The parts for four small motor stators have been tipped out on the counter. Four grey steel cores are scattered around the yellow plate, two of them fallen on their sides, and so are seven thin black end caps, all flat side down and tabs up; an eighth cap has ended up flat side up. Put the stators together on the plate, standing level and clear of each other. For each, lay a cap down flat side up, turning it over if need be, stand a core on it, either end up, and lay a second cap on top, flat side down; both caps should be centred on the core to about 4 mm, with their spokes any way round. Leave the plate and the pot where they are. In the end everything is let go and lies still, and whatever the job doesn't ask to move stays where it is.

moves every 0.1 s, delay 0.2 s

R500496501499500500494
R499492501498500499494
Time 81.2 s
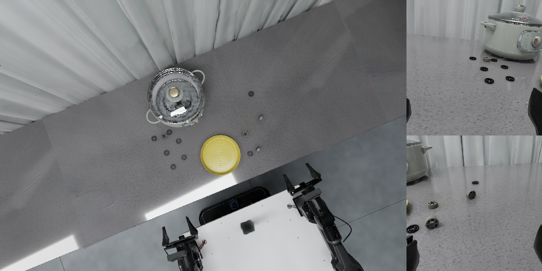C587 R603777228454512588589503546099 L474772171467507594594493534100

R498479504496500499491
R496464507495500498494
R492441515494501498491
R488429522493501498493
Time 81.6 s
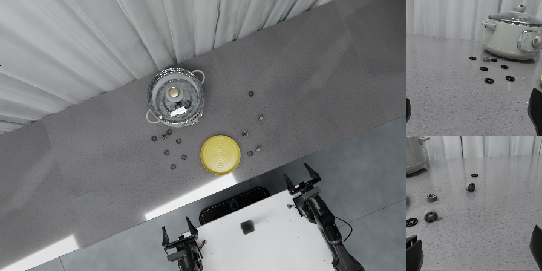C587 R603778228455519587589503545091 L474772171467507594594493534100

R480424536490500497490
R475423546488500497493
R470429557488500497491
R467435564488499498494
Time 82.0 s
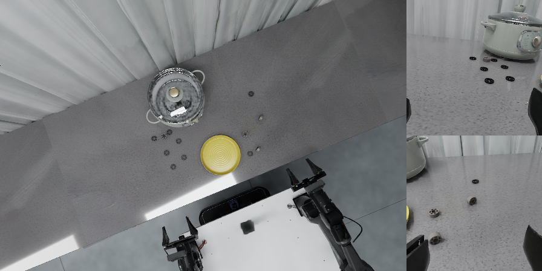C587 R599760236457532584589504545079 L474772171467507594594493534100

R464450570488499498491
R462461573488498498493
R463476574488498498491
R464484573489498498494
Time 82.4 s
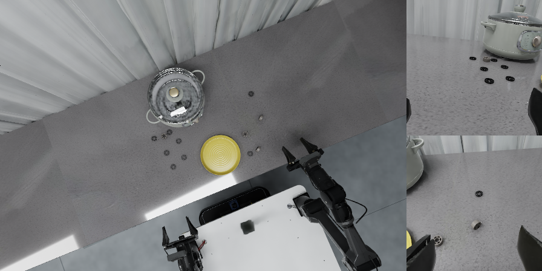C587 R587746257458550576589507544068 L474772171467507594594493534100

R465498571489497498491
R466507569489497498493
R470524564489497498490
R472535559488497498493
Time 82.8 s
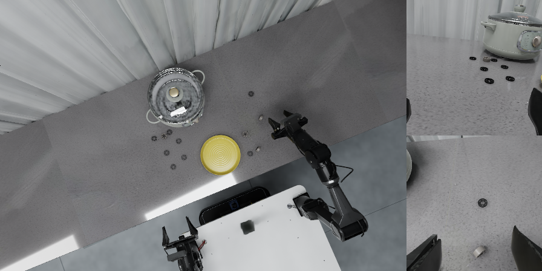C587 R574751284461566564589510544057 L474772171467507594594493534100

R478538547489498499500
R483535536490498500500
R489515521494498501500
R493497512498498502500
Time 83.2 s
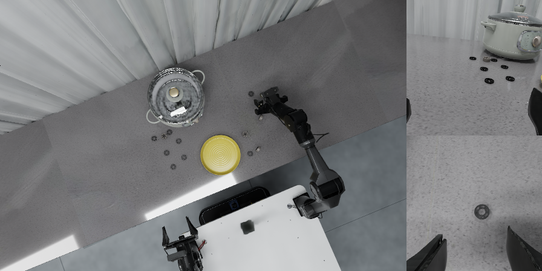C587 R566777304465580548589514543049 L474772171467507594594493534100

R496474504503499503500
R498459500505499504500
R498451498507499504500
R498449497507499504500
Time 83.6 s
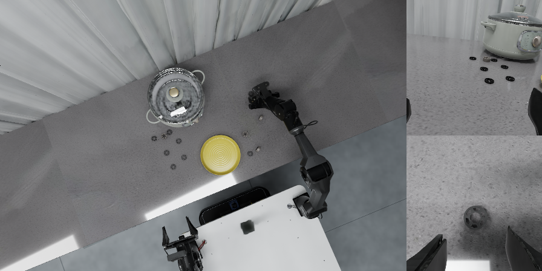C587 R564793309467586539589515542049 L474772171467507594594493534100

R499451497506499504500
R499451497506499504500
R499455496506499504500
R500464497505500503500
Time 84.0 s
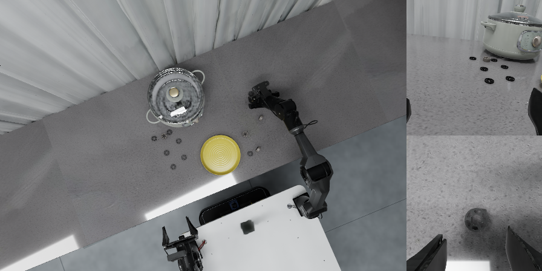C587 R563791309466585539589515543049 L474772171467507594594493534100

R500477498504500502500
R500490499
hold
hold
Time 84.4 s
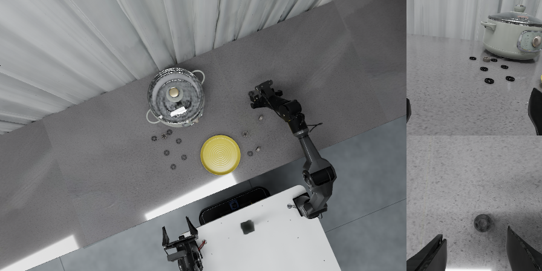C587 R563780308463582544588516544049 L474772171467507594594493534100

R500502500
R500502500
R500502500
hold
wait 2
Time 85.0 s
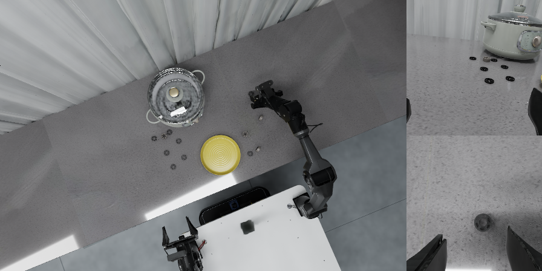C587 R563780308464582543588516544049 L474772171467507594594493534100

hold
hold
hold
hold
R499501504 L500497501499500500492
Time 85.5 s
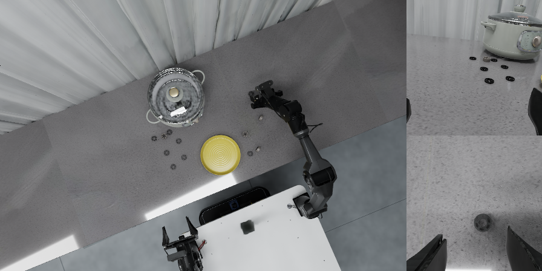C587 R563780308463582544588516544049 L474772171467507594594493534100

R497502506 L501495503497501499492
R494506513 L503487508493502499487
R492512517 L504478512490504498491
R493522516 L505466523487506498487
R494530512 L506462532484508496491
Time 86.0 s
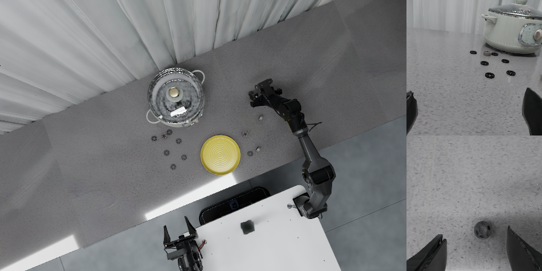C587 R562780311463581545588516544049 L474773172468513594594494533087

R496532508 L506464548480509496488
R496531507 L506467560478510496492
R497530504 L507477569478510497488
R497529502 L507485572479510497491
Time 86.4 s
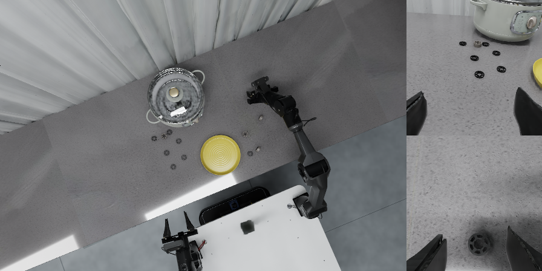C587 R561789315464582544589516544049 L475763182476534591596496527071

R497523500 L508501572479509498487
R498517500499499500500 L510512572479509498491
R498512499 L512528568479508498487
R498513497497499499500 L513534562480507499491
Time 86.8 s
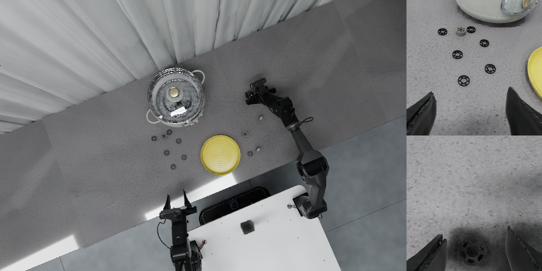C587 R561796316463582545589516544049 L477763206487559579598498518056

R499515497496500499460 L512536549483506499500
R499516497496500499460 L511535539485505499500
R499513497497499499466 L509523525490503499500
R500511496497499499479 L508511516494503499500
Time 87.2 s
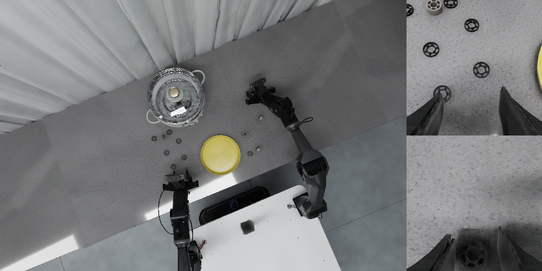C587 R560797316463581545588516544028 L479780226493578562599500510045

R500508496497499499479 L505496508
R500506496498500499479 L504486504
R499486497501500500490 L504481501503501500500
R499466497503499502490 L504480500503501500500
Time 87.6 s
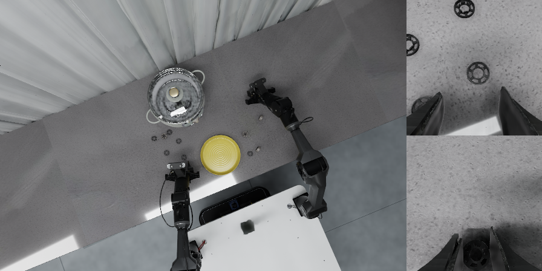C587 R560797316463581545588516544022 L480790231495584554600500509045

R495460491503498501490 L504480500503501500500
R491458486503497501490 L504480500503501500500
R482464474501494500490 L503482499503501500500
R474471463500492500490 L502485499
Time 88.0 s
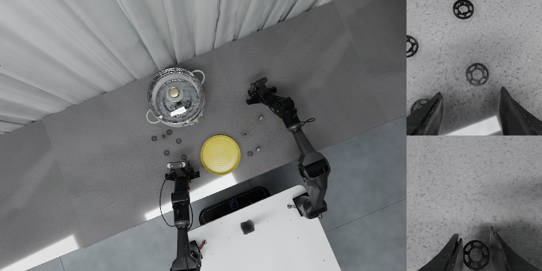C587 R560790315461580547588516545022 L481789231495584554600500508045

R466478447499489499490 L501491500
R462484437499487499490 L501497500
R463489430499485499490
R465492428500484499490
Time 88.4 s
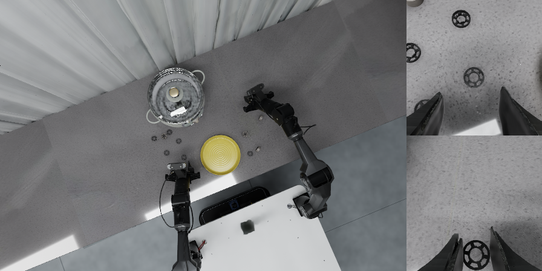C587 R552780304457579544583516553022 L481785231496583556600500508045

R469496426500484500490
R473500424500484500490
R479507423499484500490
R483512423499484499490
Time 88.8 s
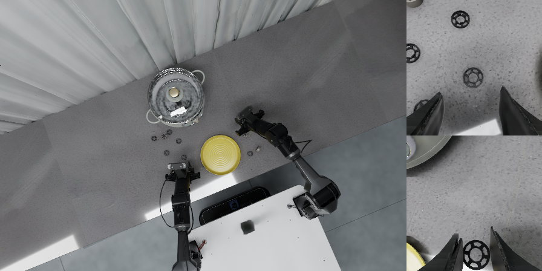C587 R541776279451579535573516567022 L481785231496583556600500507045

R489520425498485499490
R493527428498486498490
R497530440498488497490
R500531451497490497490
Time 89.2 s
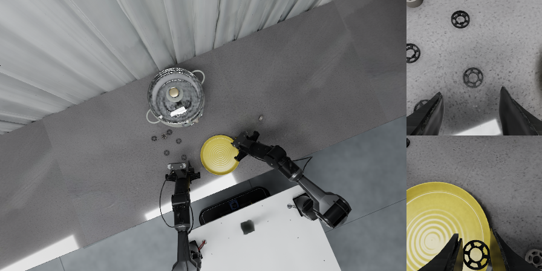C587 R537778254445579526560516578022 L481785231496583556600500507045

R500528467497493497490
R500525479498495497490
R499519490498497497490
R498515495498498498490
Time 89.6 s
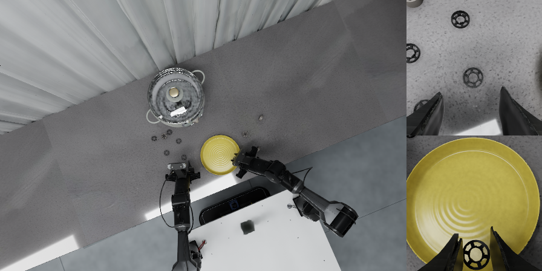C587 R538784238444580519552516584021 L481785231496583556600500507045

R498512497498499498490
R498512497498499498490
R499512497498499497490
R499512497498499497490
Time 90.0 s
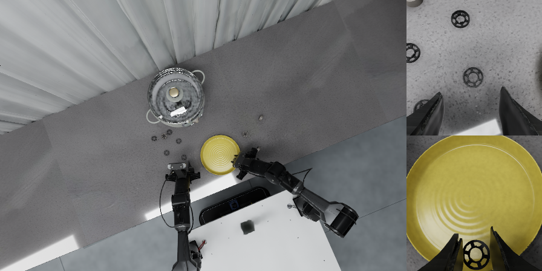C587 R538785237443580519551516585021 L481785231496583556600500507045

R499511498497500497490
R499510499498500497490
R500507499
R500503500
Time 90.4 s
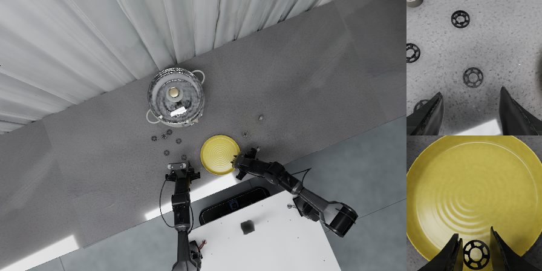C587 R538787236444581518551516585021 L481785231496583556600500507045

hold
hold
hold
hold
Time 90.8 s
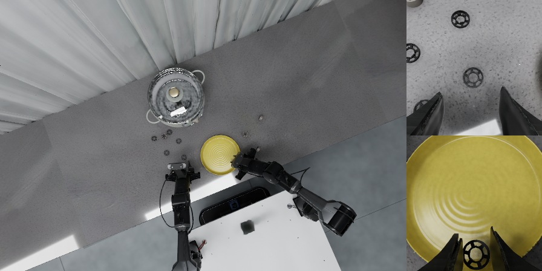C587 R538788236445582518551516585021 L481785231496583556600500507045

hold
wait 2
R497500501 L500500506
R494500503 L500502512
R489502506 L500510519
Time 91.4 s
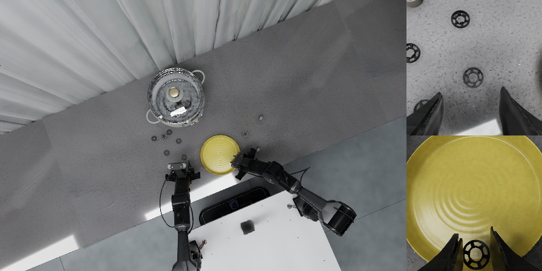C587 R538788236445582517551516585021 L481785231496583556600500507045

R485504508 L499519523
R485510508 L499528519
R487514507 L499532513
R491516505 L500525508500500499500
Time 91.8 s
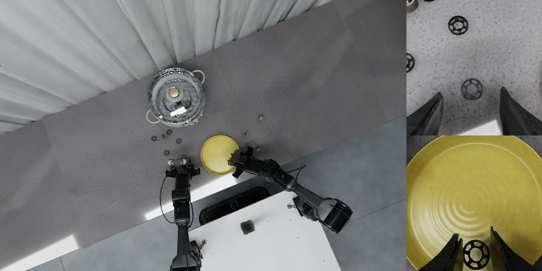C587 R534789238446582517551516585021 L481789236496583555600500507045

R493515504 L500521503
R496510503 L501514501498500499500
R498508501500500501490 L500510501
R500504500 L499510499497499500460
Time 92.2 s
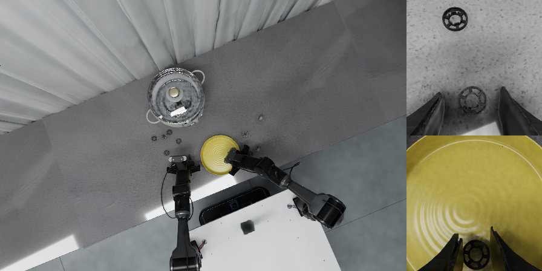C587 R532795240446583517551516584021 L481796239496583556600500507045

L499511499497500500460
R500502499500500501516 L499510498497500500469
R500502499500500501516 L499508498497500500477
R501502499500500500514 L499506498497500500477
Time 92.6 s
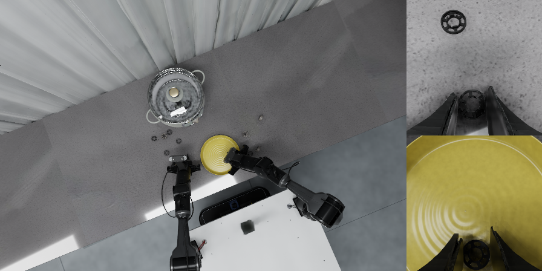C587 R531796240446582516551516585022 L482796239496582557600499508024

R502502500 L499504498498500500477
R502489500501500501500 L499488499501500500490
R502476500503500503500 L499471501504500500490
R503467501499502505506 L502465501503496495490
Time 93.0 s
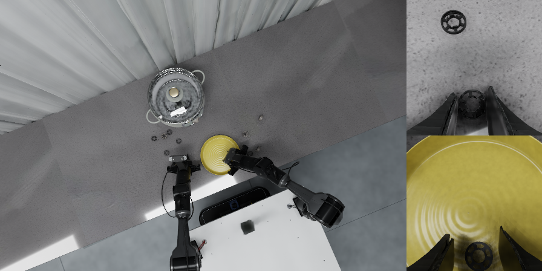C587 R530796240445582516550517585036 L482796239496582557600499508024

R503459502495504506506 L504463501502492490490
R499455505486508511507 L509471502500486481490
R494451506479511515500 L514477502498482474490
R488443508473511523505 L521479504496478466490
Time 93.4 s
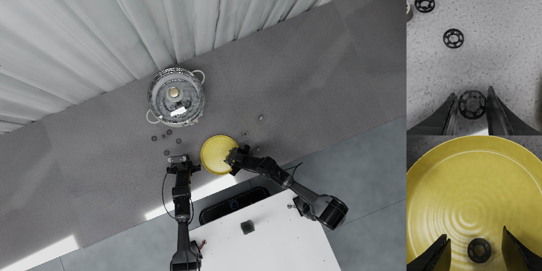C587 R531789240443581515552520583043 L483787240498581559599494512024

R484435509470510529500 L524478506495475460490
R483426514470507536505 L528476508494475456490
R482420518472505540500 L531477509493475454490
R487419523477503540505 L533476510491477452490
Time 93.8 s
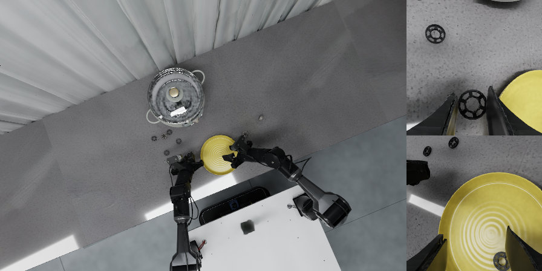C587 R528773245427568505554553565048 L489781241512580558586462535024

R492419524481502540500 L535473511490478451490
R498429521486501535500 L535467512490481450490
R501437516490499531500 L535462512489482449490
R502450508494497524500 L534457511489485447490
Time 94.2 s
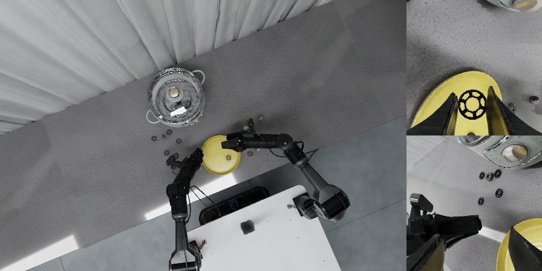C587 R524754257407537503535583543054 L499774245533573559546432557024

R502459501496496519500 L533452511488487446490
R501467493498495514500 L531448511488490445490
R500472488499494511500 L529445511487493444490
R499474485500493509500 L525446510487496445490
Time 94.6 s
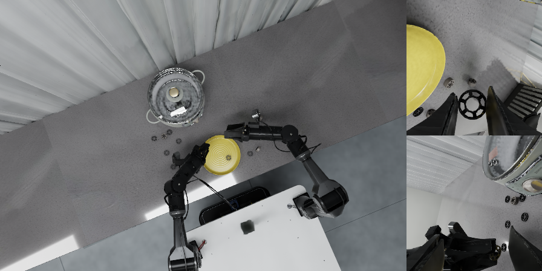C587 R525746265402520507521591536054 L508763250554556562496428569024

R499475485500493508500 L521446509487498446490
R499476485500493508500 L516452506488501452490
R499475485500493508500 L512457505490503457490
R500479486500493507500 L510465501494504467490
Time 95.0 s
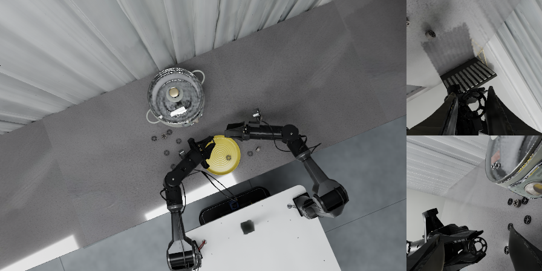C587 R525745265402518507519591536054 L513751256568533565454450573024

R500484488500495505500 L509470497496505474490
R501490492500497503500 L508474494499506482490
R501494495 L508476491501507486490
R500497497 L508478490502507489490
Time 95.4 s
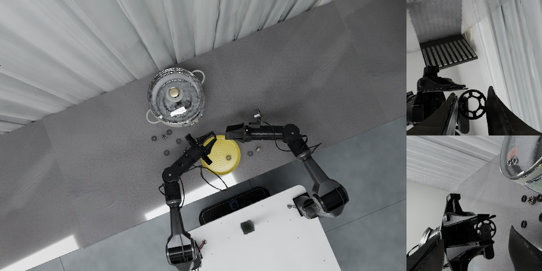C587 R524740262401513502513593535054 L514747260572520567439471574024

L509478489502507490490
L509479489502507491490
L509479489502507491490
L508481490503507492490
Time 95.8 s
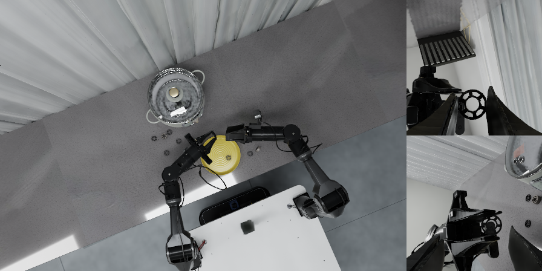C587 R524739261401512501511593536054 L514746260572518567438474574024

L506485491502506494490
L505491493501504496490
L503496496501503498490
L502498498
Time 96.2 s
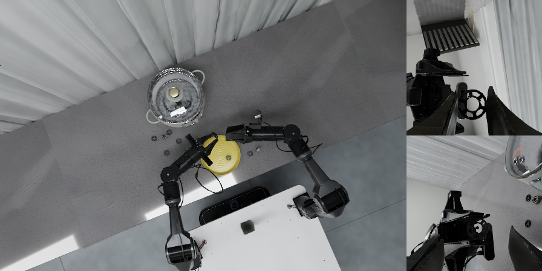C587 R524739261401512501511593536054 L516742259576512564440477576024

hold
hold
hold
hold
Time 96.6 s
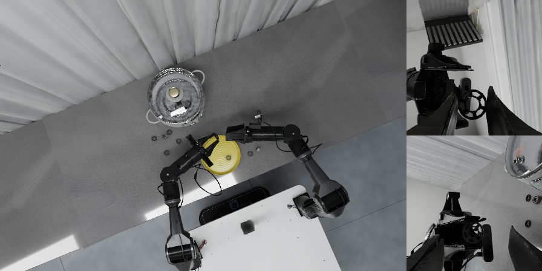C587 R524739261401512501511593536054 L516741258578510562441477578024

R498499502
R496497503
R491495505
R486494507
R481500505
R480506503
R482510501
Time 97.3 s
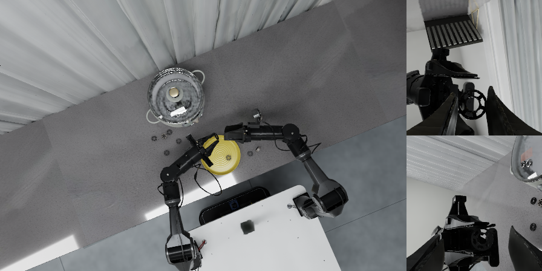C587 R522736262401510501510593537054 L516741258578510562441477577024

R485510500
R490507502
R493505502
R496504503
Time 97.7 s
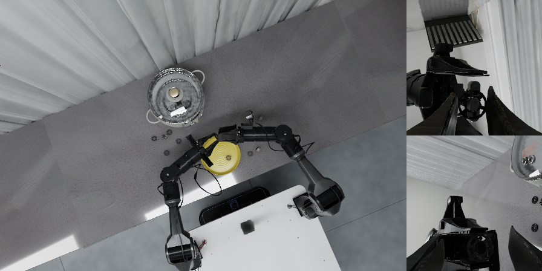C587 R516738261401511500511593536054 L516741258578510562441477577024

R497503504
R499504504
R499504504
R499504504
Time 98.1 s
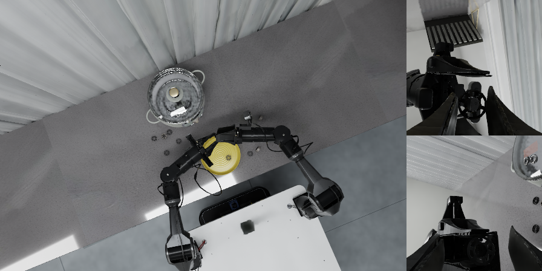C587 R515738260401511501511593536054 L516741258578510562441477577024

R499504504
R499503503
R499502502
hold
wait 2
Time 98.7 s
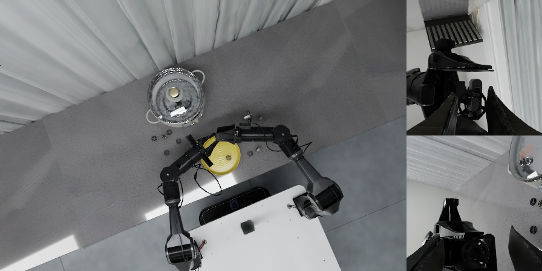C587 R515739261401512502512593536054 L516741258578510562441477577024

R500499500500500499460
R500499500500500499460
R500499500500500499460
R500500500500500500479
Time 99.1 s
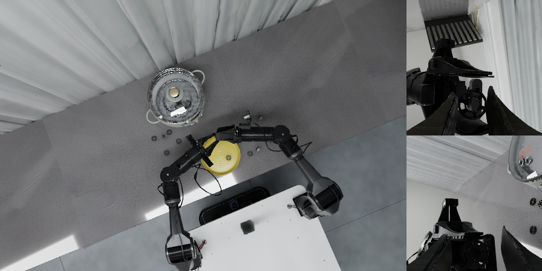C587 R515739261401512502512593536031 L516741258578510562441477577024

R500500500500500500480
R500500500500500500480
L500500500500500501525
L500501500500500501525
L500500500500500500520
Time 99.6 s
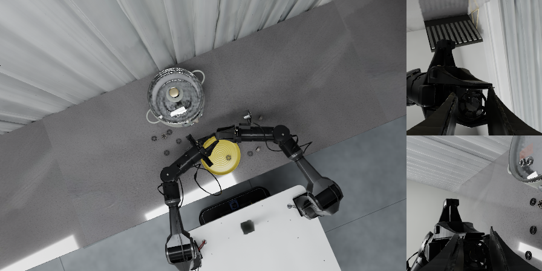C587 R515739261401512502512593536021 L516741258578510562441477577025

hold
hold
hold
hold
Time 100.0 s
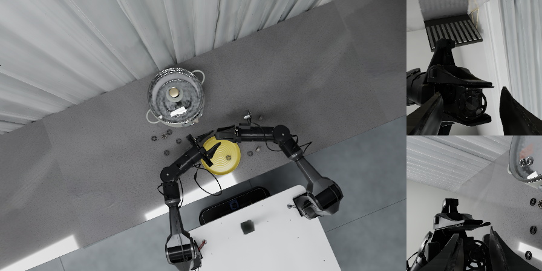C587 R515739261401512502512593536021 L516741258578510562441477577047

R503499502 L497503498
R507497503 L494505496
R510503498502498494490 L490513491501500506500
R513510493503497489490 L487520487503501511500
R510524482506496482490 L488528484506502522500
R506534473508495478490 L490535484508504530500
R504550464513494472490 L490543484509507539500
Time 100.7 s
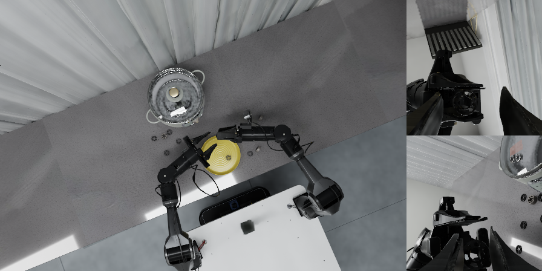C587 R517742261402520501518591537021 L512746256576515563442472577047

R502562460516494468490 L487549486510508544500
R506568461522493466490 L481551488512509548500
R510570465527493466490 L477550490513510550500
R512566470531491470490 L474547492513513550500
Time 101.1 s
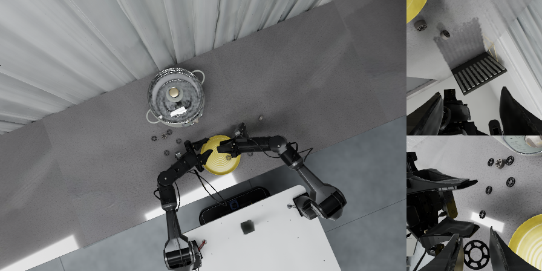C587 R519758247413548495539576552021 L509758251572539558467445577047

R512561476534489474490 L470545494512514550500
R509549484531488480490 L469540496512516550500
R506539491528489486490 L466536498512518550500
R503527498522492492490 L463530501513519551500
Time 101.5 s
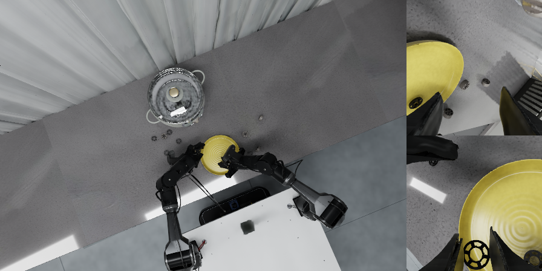C587 R523779232434575500548542577021 L501772247555564553512430571047

R501519505517495496490 L461525502513521551500
R499509510512498499490 L460520505513522550500
R499503512510500501490 L459515508512524550500
R498501513508501501490 L461511511512524549500
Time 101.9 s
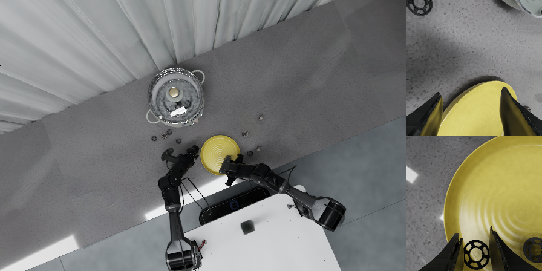C587 R525788227443582505542523588021 L491781246532580550560442555047

R499500512508501501490 L463510514511525548500
R498499512508501501490 L468509515510522542500
R498499512507501502490 L472508516509520536500
R498499511506501502490 L479508515507515528500
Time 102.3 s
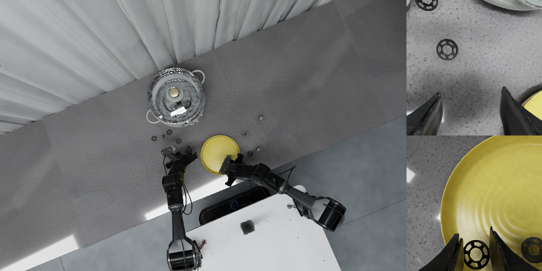C587 R525789228444582507542521588021 L482785247510586551591472530047

R498499508504501502490 L484506514507512521500
R499499504 L488502513507508515500
R500500502 L490499512507505512500
L491497512507503510500
